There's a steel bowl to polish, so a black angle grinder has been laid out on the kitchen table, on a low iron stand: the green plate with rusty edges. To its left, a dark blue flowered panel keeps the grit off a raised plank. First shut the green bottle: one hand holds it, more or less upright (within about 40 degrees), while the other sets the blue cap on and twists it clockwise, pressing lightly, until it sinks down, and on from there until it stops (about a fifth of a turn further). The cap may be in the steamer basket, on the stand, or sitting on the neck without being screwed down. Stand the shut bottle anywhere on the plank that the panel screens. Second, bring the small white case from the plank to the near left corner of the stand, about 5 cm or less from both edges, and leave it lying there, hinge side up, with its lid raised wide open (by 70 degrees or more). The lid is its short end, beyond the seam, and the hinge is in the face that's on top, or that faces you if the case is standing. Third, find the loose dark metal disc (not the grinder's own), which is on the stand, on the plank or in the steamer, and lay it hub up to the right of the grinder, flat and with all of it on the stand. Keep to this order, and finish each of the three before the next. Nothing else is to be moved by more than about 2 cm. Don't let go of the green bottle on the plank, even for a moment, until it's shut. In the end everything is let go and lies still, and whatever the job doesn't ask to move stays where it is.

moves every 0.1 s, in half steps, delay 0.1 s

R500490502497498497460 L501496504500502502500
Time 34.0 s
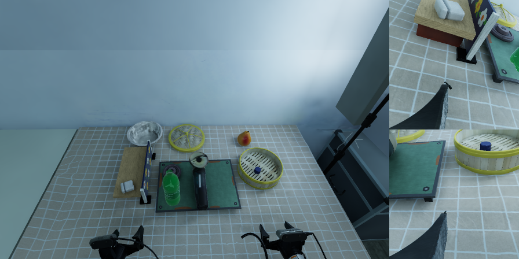C546 R576707323486541590599506512098 L440706317512539591594466502099

R501482504494498491460 L503492505
R501456512488492482470 L507484513505506505500
R502436520486488472488 L510474520508510507500
R503424532483486467500 L516466525510512508500
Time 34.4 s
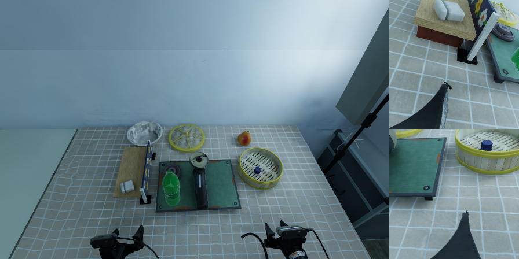C546 R576703323486546588599502514056 L440705317512539591595469501099

R504424540479484461500 L518462529510514508500
R505448532484486473500 L513466524510510508500
R504456538484484473500 L515466523510510508500
R502456549480482472500 L518466527510512510500
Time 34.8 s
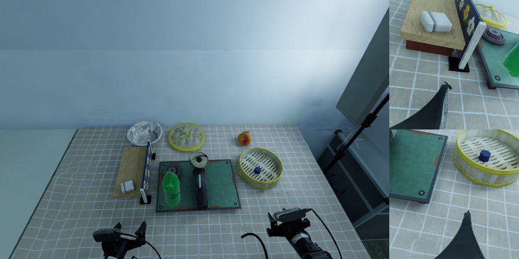C546 R577692329490556582596485522055 L442702321516537592596472494099

R499452562478478472500 L523464530511514512500
R499454570480480472500 L526462533513516512500
R502464575480480472500 L528462533515516511500
R502472577478480472500 L529464533515516511500
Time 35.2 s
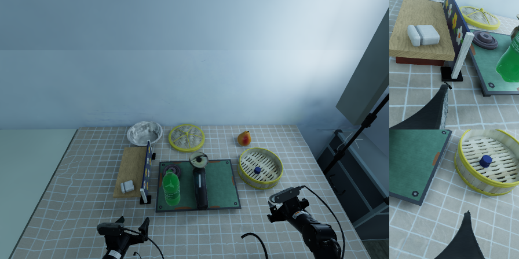C546 R577684339490567573591476535055 L445698325521534591597478486099

R503482579478478472500 L531466532514516509500
R503490581478478474500 L533468532512516510500
R504498583480478476500 L535468531512516510500
R505504583480478476500 L537470529514516509500
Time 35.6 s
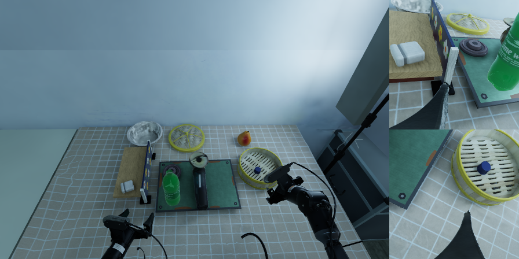C546 R577681352492577563582469548055 L450695329526531591596484478099

R505514583478478476500 L539472528514516509500
R507516580481478478500 L541474528514516507500
R507524578481478479500 L540476526512516508500
R506530576480478482500 L540478524512516508500
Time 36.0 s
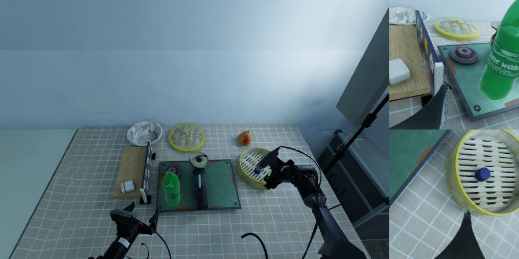C546 R577683366494585552571467562055 L455693333532528590595490469099

R508536574480478482500 L539480520511514506500
R509540572480478484500 L539482518511514504500
R512546567482478483500 L536484517511512504500
R512550565483478485500 L534484517511510502500
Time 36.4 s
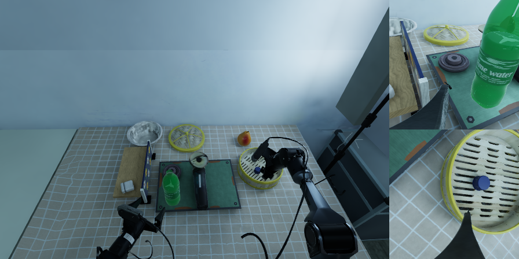C546 R577690379496591542560469574055 L461692335538525589592496462099

R513550559483480487500 L534484515511512502500
R511546549485484489500 L530486516508510500500
R511532532490488490500 L525488511506508499500
R509526525490490492500 L522488509506506499500
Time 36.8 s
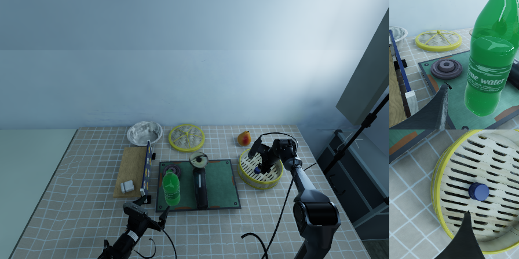C546 R578698389497594533550473582055 L465691337542523588590500457099

R509522521492490493500 L520488508504506499500
R509522521493492495500 L518488508504504501500
R510520516493494495500 L516490509
R509518512495494495500 L512492508504502499500
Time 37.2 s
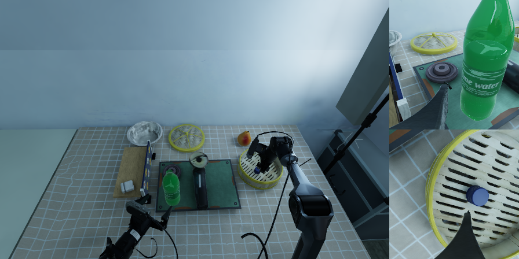C546 R579702392498596529545475586055 L467691337545522587589501454099

R508516510495496497500 L508490509
R508514510495496497500 L508490507
R509514512495496497500 L508492507
R506510509497496497500 L508492507
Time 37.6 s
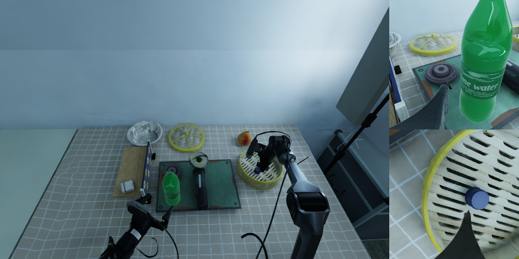C546 R579705394498596527543477587055 L468690338545522587589502454099

R508508507 L508492507
R507506505497498497500 L506492507
R507504505 L506492507
R507502503 L503492505
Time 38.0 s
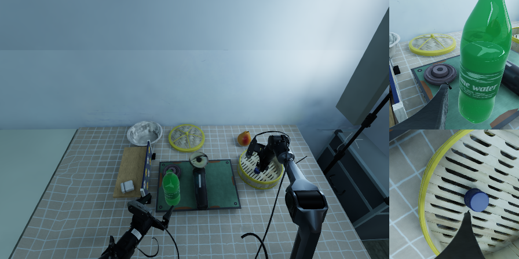C546 R579706395499597526542477588055 L468690338545521587588502453099

R504500501 L502494502
R504500501
R504502501
hold
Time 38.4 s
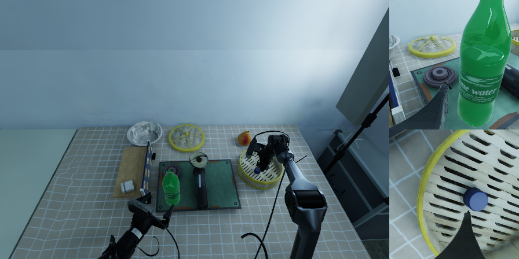C546 R580706395499597525541477588055 L469689338545521587589501454099

hold
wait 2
R502506500498500500495 L504504507
R502514500498500500495 L507506515
R502532502492500500500 L516510535
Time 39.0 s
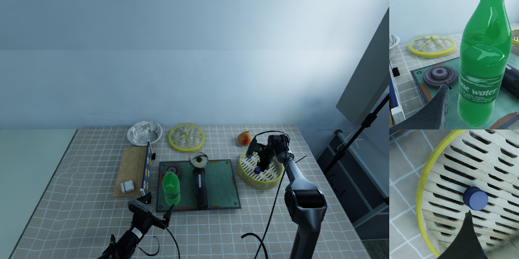C546 R580707395500597525541478589052 L469690339545521587589501454099

R503546503490500500500 L521514551
R503556505488500501500 L527512560504502499500
R503552505490500500500 L526510556
R501536506494500501500 L519510541
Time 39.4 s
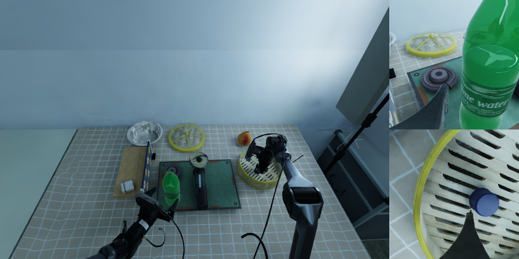C546 R581714396500598518541483590050 L473693347545523586588502453099

R499528504496500501500 L515504534
R499522506496500501500 L515506530
R498522509 L514506528
R497516507 L510504520
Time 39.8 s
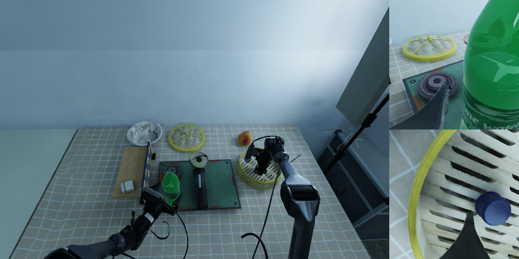C546 R581719396500599515541487590050 L476695353545522586588502453099

R499514504498500500500 L508504517
R499512504 L508504517
R499512504498500500500 L508504517
R499512504 L506502517
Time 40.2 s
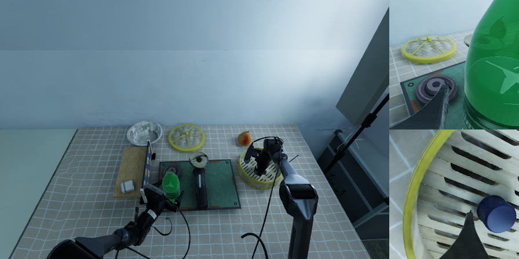C546 R581722396500599513541488591050 L477695356545522586588502453099

R499508504 L503502512
R498506502498500500500 L502502510
R498504502 L504502507
L501502506
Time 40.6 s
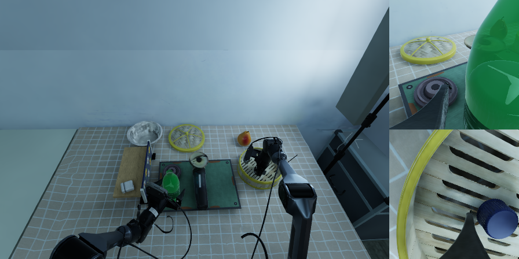C546 R581723397500599512541489591050 L478696358545522586588502453099

hold
hold
hold
R500500498500500500460 L500500500502500498460
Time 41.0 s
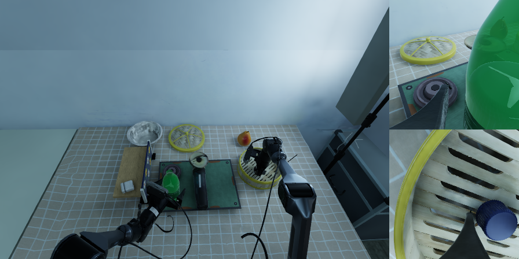C546 R581724397500599512541489591050 L479696359545522586588502453099

R500500498500500500460 L500500500502500498460
R498500500500500500464 L500500500500500498460
R498500500500500500469 L500502498498500500460
R500500498500500500469 L500502498500500500460
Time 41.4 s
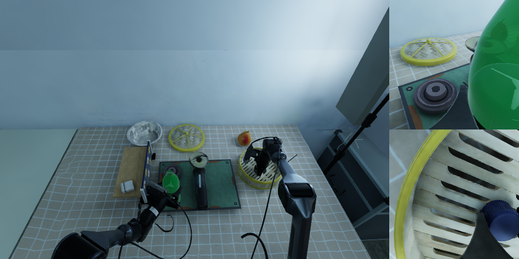C546 R581724397500599512541489591032 L478695359545521587588501453064

R500500500500500500469 L500502498500500500460
L500502498500500500460
R500488498502500502490 L500496498
R500478498504502501490 L501492496
R498450498513500501490 L501480494
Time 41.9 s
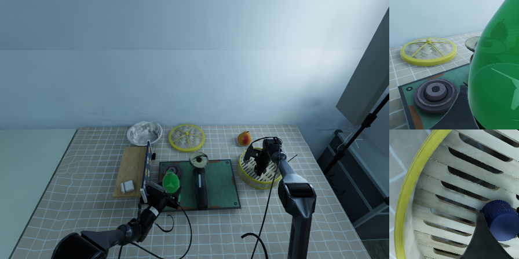C546 R581724397500599512541489591032 L478695359545521587588501453064

R498422498518500500490 L502468491
R498430500516500501490 L504468491
R487428499516496501490 L507456492
R474428491516492501490 L509446492508500498490
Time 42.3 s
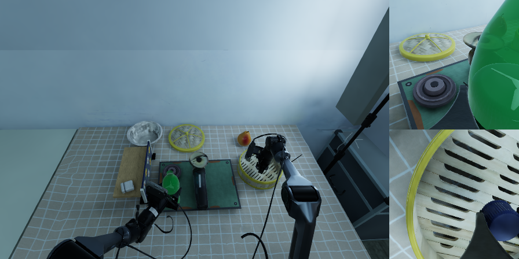C546 R581714397500598519541483590032 L478695357545525585588501453064

R474438491513490501490 L507444496510500498490
R454442485513482501490 L511442494515504501490
R440448480510478500490 L515438493519506502490
R447460481508480500490 L515438495518504500490
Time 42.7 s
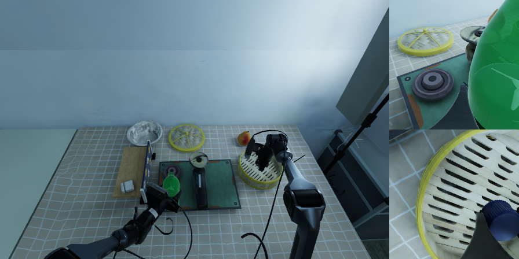C546 R577705396499597526535476591032 L479695354546530584587504451064

R442460478509478502490 L516440490521506504490
R437458475507476503490 L517444486522508506490
R430454468509472502490 L521446481522512509490
R425452465509470502490 L522450479523512511490
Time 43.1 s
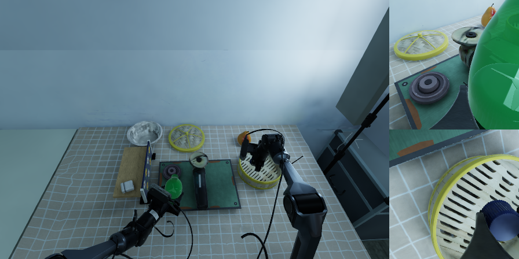C546 R568699392496596529523472593032 L481693351548530582584511447064

R426454459509470502490 L522456477521512512490
R427456456509470502490 L519460475521512512490
R429456454509470502490 L518466478521512512490
R430456452511470502490 L518468480521512512490
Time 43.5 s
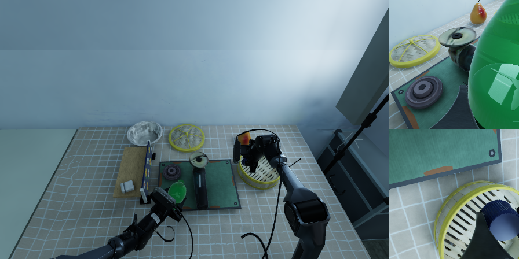C546 R557692387490594532507468595032 L484693347551532580578522441064

R434456449511470502490 L516472480521512512490
R435456446511470502490 L517472482521512512490
R437456446511468502490 L517472482521512510490
R437458444511468502490 L517472484521512510490
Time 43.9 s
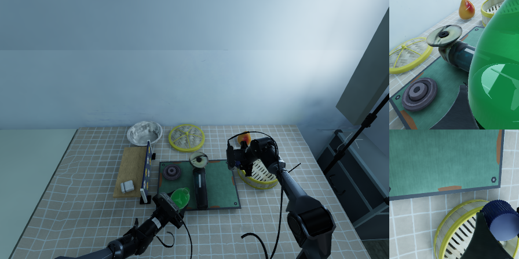C546 R546685379485592535491463592032 L487696342554535577569533436064

R440460441509468502490 L517476484519510510490
R443460436509468502490 L515478483519510510490
R447460434509468504490 L515482483517510511490
R448462431511468504490 L513484483517510511490
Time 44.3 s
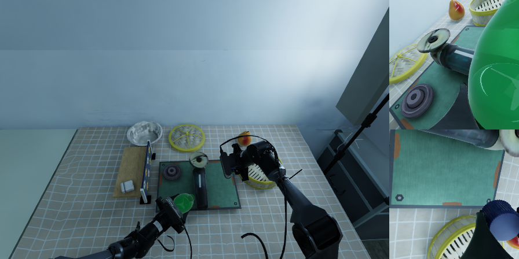C546 R537679370478590537474458587032 L489697339556536574561543433064

R450464429511468504490 L513486483515510511490
R452464429511468504490 L513488483514510509490
R454462428511466504490 L510486488511506506490
R457464425511466504490 L507484492511504502490
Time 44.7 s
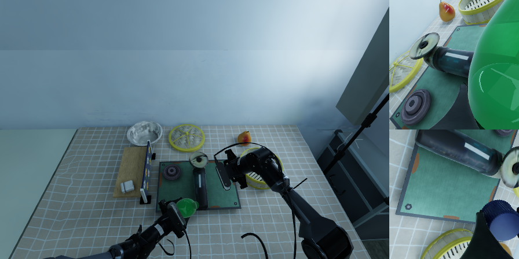C546 R529673359471588537459453578032 L491698336558538572551551431064

R461466422511466504490 L504480499508500498490
R464468420511466504490 L502478502507500496490
R468468419511466506490 L500478502507500494490
R470468416511466506490 L501478504507498494490
